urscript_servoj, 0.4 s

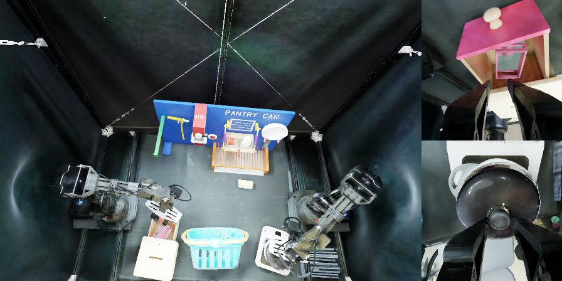R joints 44 -13 34 1 68 150, -197 -277 132, 0 -2 -100, -26 -96 2, 25. L joints -2 -9 34 -18 75 -60, -82 234 135, -30 16 -94, -45 -89 -1, 19. Camera -231 66 1244, 45 -4 -89, 1 -100 5
servoj([0.7717, -0.2256, 0.5990, 0.0184, 1.1887, 2.6175]) # right
rq_move(150) # right
servoj([-0.0331, -0.1658, 0.5961, -0.3207, 1.3132, -1.0422]) # left
rq_move(174) # left

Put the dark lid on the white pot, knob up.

servoj([0.7612, -0.2170, 0.6140, 0.0250, 1.1833, 2.6046]) # right
rq_move(97) # right
